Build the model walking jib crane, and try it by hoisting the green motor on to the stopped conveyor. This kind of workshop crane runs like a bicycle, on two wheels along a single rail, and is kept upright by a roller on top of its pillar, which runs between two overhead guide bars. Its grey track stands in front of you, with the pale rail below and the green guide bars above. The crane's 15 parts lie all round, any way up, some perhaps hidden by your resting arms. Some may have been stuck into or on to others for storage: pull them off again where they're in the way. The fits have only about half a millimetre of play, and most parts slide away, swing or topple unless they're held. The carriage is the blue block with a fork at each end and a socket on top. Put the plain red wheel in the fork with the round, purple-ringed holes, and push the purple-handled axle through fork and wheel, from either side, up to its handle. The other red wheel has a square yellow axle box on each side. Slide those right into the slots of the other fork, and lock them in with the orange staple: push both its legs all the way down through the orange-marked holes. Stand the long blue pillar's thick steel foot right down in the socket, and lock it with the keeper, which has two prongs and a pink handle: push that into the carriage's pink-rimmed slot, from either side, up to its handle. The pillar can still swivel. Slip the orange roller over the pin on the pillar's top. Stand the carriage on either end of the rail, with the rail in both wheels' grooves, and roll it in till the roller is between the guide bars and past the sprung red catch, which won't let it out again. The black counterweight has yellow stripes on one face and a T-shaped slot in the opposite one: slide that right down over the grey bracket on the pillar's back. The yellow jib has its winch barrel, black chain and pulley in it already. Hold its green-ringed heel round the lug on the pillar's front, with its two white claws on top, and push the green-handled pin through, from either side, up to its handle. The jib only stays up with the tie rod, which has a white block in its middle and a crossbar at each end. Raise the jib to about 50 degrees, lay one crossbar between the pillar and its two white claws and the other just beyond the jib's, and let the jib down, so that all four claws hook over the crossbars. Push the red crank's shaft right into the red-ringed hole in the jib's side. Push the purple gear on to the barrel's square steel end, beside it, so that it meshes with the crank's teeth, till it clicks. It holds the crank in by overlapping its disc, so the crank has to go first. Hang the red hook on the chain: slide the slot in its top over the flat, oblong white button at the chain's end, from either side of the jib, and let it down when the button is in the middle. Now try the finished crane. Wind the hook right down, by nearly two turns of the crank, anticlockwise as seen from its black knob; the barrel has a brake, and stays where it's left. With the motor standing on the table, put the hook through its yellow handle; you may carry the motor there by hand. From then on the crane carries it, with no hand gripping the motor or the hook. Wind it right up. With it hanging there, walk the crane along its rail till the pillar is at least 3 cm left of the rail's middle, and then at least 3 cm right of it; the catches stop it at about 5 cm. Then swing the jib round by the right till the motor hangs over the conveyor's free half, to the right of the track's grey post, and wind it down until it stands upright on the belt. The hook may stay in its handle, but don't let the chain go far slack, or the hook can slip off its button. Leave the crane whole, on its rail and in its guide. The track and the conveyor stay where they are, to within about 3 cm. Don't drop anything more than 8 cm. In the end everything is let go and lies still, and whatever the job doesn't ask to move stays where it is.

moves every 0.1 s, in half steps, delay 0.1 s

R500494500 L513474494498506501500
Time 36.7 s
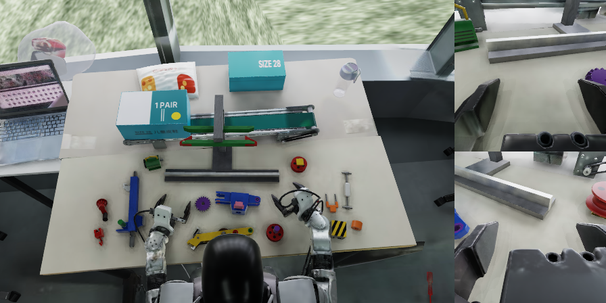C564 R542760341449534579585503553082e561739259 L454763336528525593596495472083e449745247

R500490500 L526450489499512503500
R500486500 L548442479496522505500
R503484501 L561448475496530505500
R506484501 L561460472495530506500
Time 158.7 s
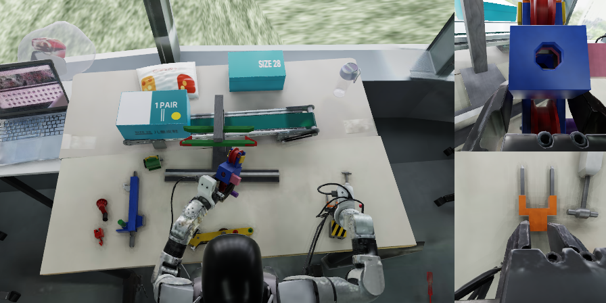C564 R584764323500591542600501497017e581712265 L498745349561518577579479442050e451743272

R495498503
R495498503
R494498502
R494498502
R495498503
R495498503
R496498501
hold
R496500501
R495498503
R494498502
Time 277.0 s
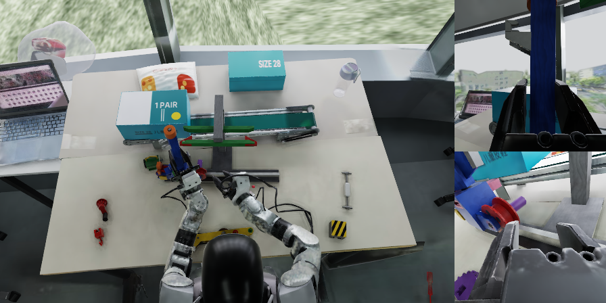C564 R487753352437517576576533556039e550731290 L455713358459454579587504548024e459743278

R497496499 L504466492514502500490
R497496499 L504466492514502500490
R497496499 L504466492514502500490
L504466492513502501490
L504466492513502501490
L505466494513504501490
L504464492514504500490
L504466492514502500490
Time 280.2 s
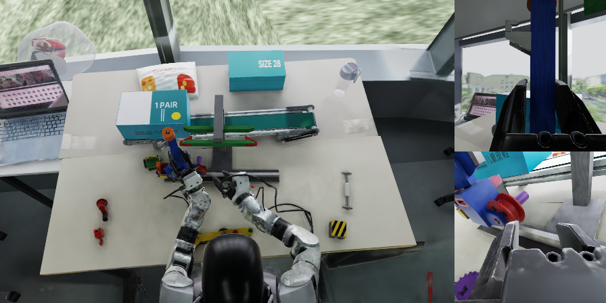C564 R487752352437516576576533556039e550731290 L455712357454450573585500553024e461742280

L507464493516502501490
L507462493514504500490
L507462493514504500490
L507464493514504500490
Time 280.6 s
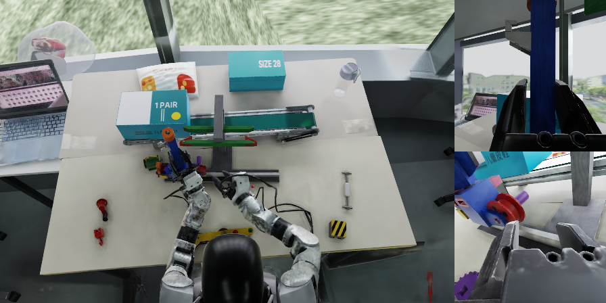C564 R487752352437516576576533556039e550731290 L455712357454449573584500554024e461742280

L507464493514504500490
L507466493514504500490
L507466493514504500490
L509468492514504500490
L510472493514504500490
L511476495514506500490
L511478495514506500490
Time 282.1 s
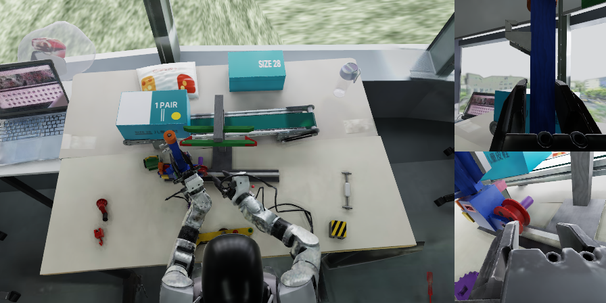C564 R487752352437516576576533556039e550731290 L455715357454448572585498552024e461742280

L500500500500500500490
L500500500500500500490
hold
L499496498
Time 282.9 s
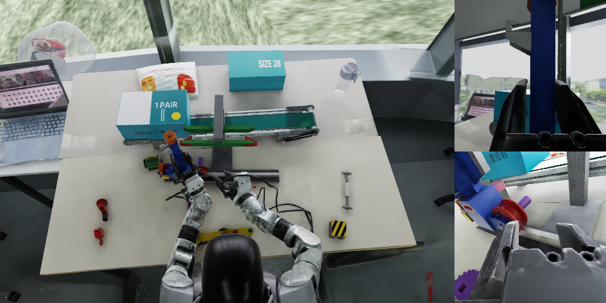C564 R490752351438517576577532556039e552730289 L456715357455447572585498552024e461742280

R544494479490502500500
R558492479486504497500 L500496500
R576492476481506494500
R572490474479504495500
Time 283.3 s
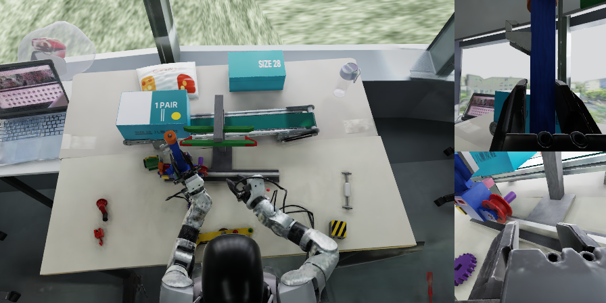C564 R501751348440523577579531553039e562727285 L456715357455447572585498552024e461742281

R573488476478506496500
R574488478478506496500
R573488476478506496500 L506496501
R575490475477506494500 L511496502497500499490
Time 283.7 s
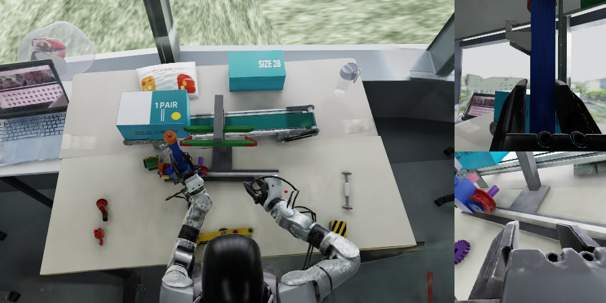C564 R515749344444535575582533546039e573718280 L456715357454447572585498553024e462742281

R575490475477508494500 L516496501
R576490476475508493500 L522496500498504501490
R578492475474508494500e524448461 L526496499501510502490
R578492475474510494500e518448463 L528496498501512502490
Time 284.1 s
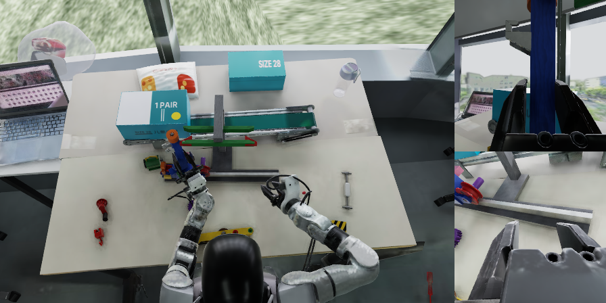C564 R531747339450550571587533537039e579705274 L458715357455449573586498552024e463742281

R577490474474510491531 L528496498501514502490
R578486475474510491531 L529496497500514500490
R577494474473510492517 L529496497502514499490
R580498471472512491500 L529496497503514501490
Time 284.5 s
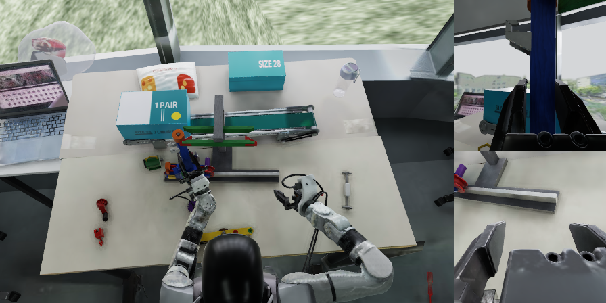C564 R542745335456561566590532530068e581697269 L462715358460449576589499546024e463742280

R583500469470514489500 L532496497503516501490
R572496474474512491500 L529496497503514501490
R571482483478512489500 L532496497503516501490
R574480480476512487500 L535496498503518501490
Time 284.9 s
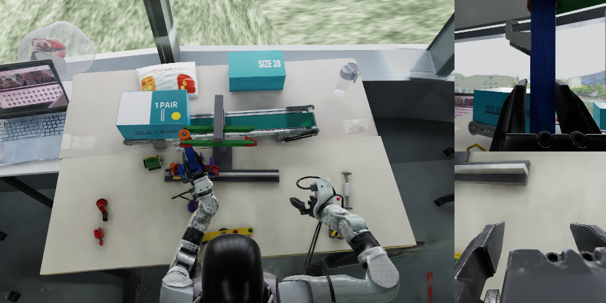C564 R555747328464575555593531518069e582692265 L466715358466449579592499540024e463743279

R567488478478512489500 L529496497502516499490
R567494473475512488500 L532496497502522499490
R573500464468514486500 L538496498501528502490
R562504469474512487500 L530496498501524502490
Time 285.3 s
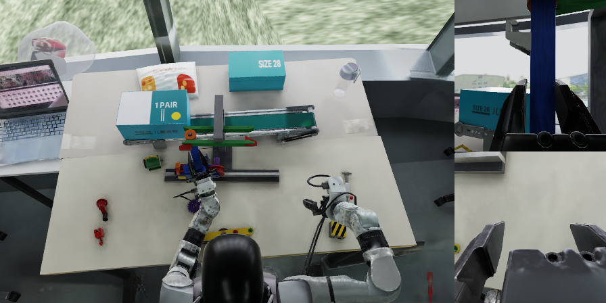C564 R565744324472584546596526510069e581690264 L471715358474449582595499530024e463743279

R565514460470514484500 L530496498501524502490
R565518453464516483500 L532496497502528499490
R567520446460518481500e501522516 L540496499503534501490
R566526437456520479500 L542496498501536502490
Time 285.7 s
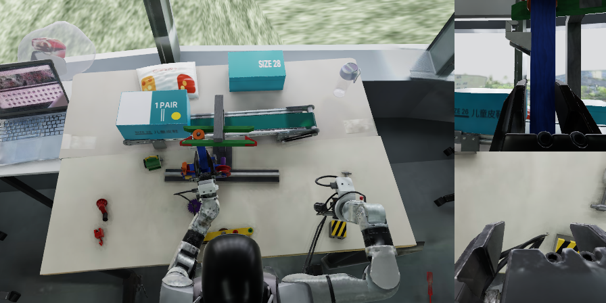C564 R573745319481593532598519502069e581691267 L477715358487449585599499514024e462743278

R560530436455520478500 L539498497501534502490
R552528442458520478500 L539496497500534500490
R543548443463516482500 L540496499502534499490
R534554454472514488500 L538496498502532499490
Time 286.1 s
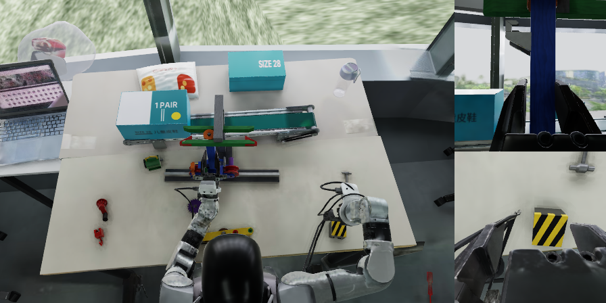C564 R580750311494599511599507491069e581695271 L484715358505449586600499494024e461743279

R522540472484510491500 L526498499502522499490
R520520484491508494500 L523496498502524499490
R514506488495506496500 L529496499502528499490
R512502489496506498500e499486498 L522496500500520500490
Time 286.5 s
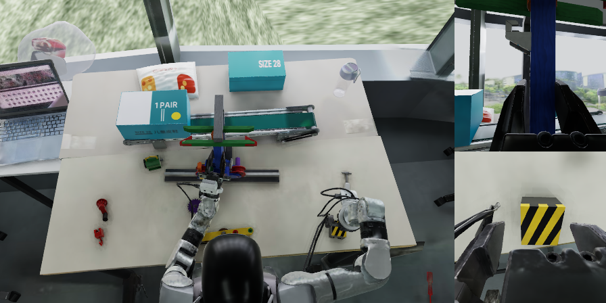C564 R583756307499600502599502488069e581698272 L491715358521449583597499475024e461742280

R509500492e499484498 L519496499500518500490
R506502491 L519496499500518500490
R505504489 L522496500502520499490
R507500493 L514498500502514499490
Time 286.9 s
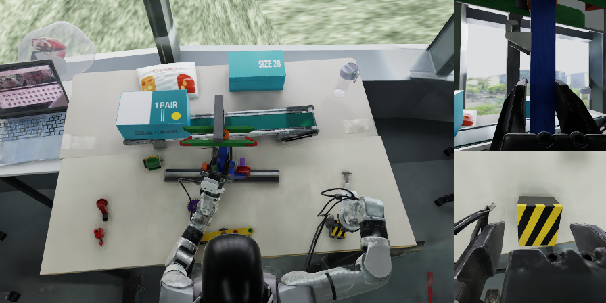C564 R583756307500600502599501487069e581697272 L494715358529449581594499466024e461741281

R509498492 L510498500502512499490
R509498492 L512498499502512499490
R509498492 L514498500500514500490
R509498492 L516498499499516498490
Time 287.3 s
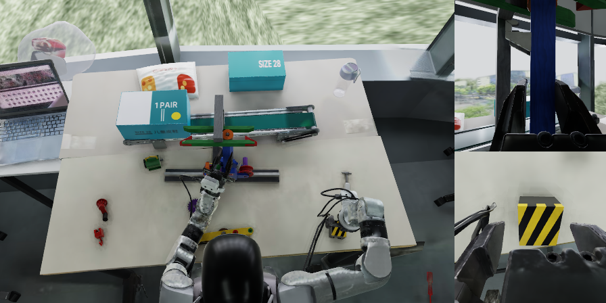C564 R583756307499600502599501487069e581697272 L497715358536449578590499457024e461741282

R509498492 L513498498499512498490
R507500493 L507498500501506497490
R509500492 L503498501
R507498493 L500498500
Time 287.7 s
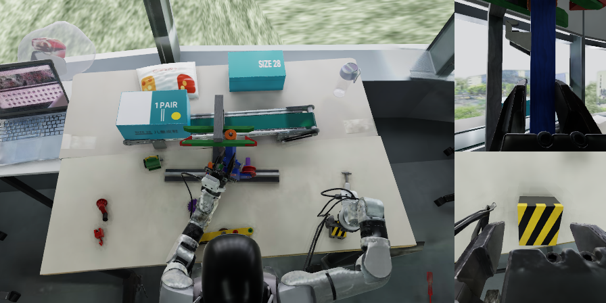C564 R583756307499600502599501487069e581697272 L499715358540449576588499453024e462740283

R507500493
R509500492 L497496499
R509500492
R509500492
R509500492
R509500492
R509500492
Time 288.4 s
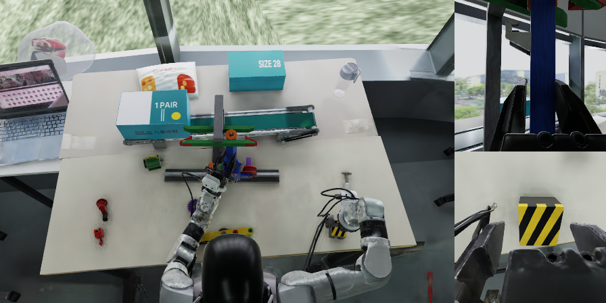C564 R583756307499600502599501487069e581697272 L499715358540449576588498452024e462740283

R509500492
R509500492
R509498492
R509498492
R509500492
R509500492
R509498492
R509500492
R509500492
R509498492
R509498492
R509500492
R509500492
R509498492
R509500492
R509500492
R509500492
R509498492
R509498492
R509500492
R509500492
R509500492
R509498492
R509498492
R509500492
R509500492
R509500492
R509500492
R509500492
R510504490497506499500
R509508489496506501500
R511512488496508501500
R511514485494508499500
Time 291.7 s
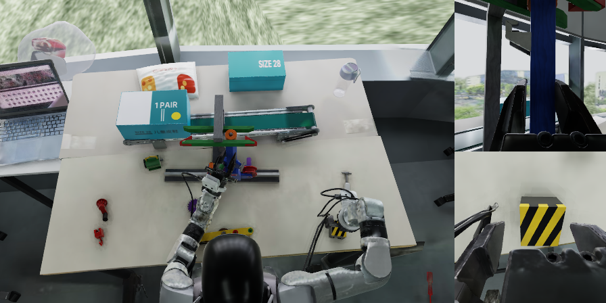C564 R583757307498600502599502487069e581697272 L499715358540449576588498452024e462740283

R513512486496510498500
R510514486496508498500
R506510488496508501500
R508504490496506501500
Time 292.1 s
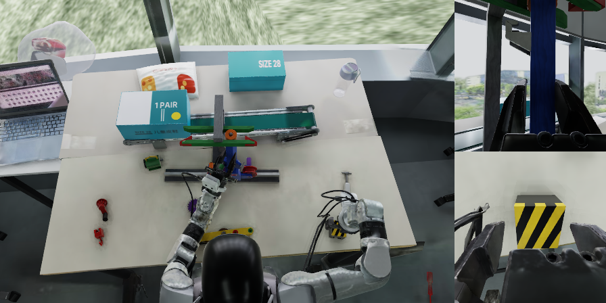C564 R583759306499600500599501485069e581698272 L499715358540449576588498452024e462740283

R509502492497506499500
R510500490
R509500492
R509500492
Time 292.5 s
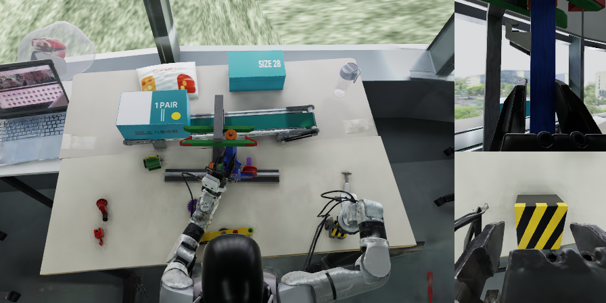C564 R583759306499600500599501485069e581698272 L499715358540449576588498452024e462740283

R509500492
R509498492
R509498492
R510498493
